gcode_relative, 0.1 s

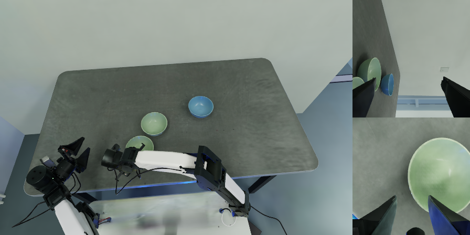R 212 131 106, 44 13 -89, 70 -68 24, 35. L 242 290 221, 87 -48 -8, 6 -6 100, 77. Camera -132 -39 948, 54 -4 -84, -8 -100 -1

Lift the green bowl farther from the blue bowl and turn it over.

T1 G91 G1 X1.0 Y2.5 Z-1.8 A0.0 B0.0 C0.0 S33.7
T2 G91 G1 X0.0 Y0.0 Z0.0 A0.0 B0.0 C0.0 S76.3
